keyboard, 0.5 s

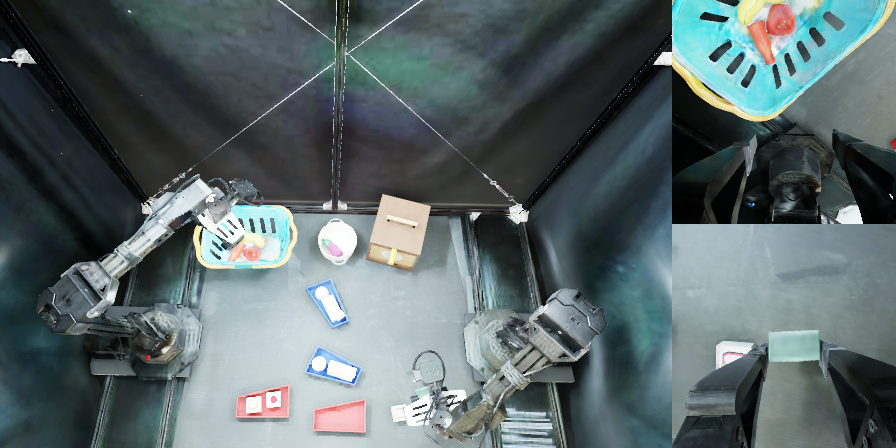R 242 1180 84, -10 92 37, 97 0 25, 36. L -271 998 436, -2 100 -2, 74 0 -67, 62. Camera 1252, 1 90 43, 100 -2 0

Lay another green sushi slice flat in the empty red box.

R> a61 r6 s11 k19 e4 l4 x7
